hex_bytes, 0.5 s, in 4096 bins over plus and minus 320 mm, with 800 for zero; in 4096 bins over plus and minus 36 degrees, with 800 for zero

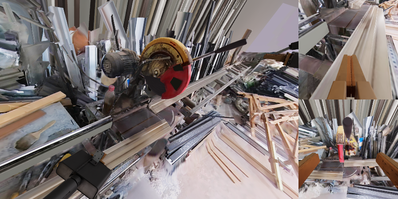R 481 39 511, -68 35 64, 69 0 73, 72. L 1 549 303, 38 42 82, 91 1 -42, 0. Base. Head -30 42. Camera 677, 20 58 79, 94 -33 0

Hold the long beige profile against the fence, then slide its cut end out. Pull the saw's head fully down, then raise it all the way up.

8008008008008008000028D580371F7F07B17FF71C800800800800800
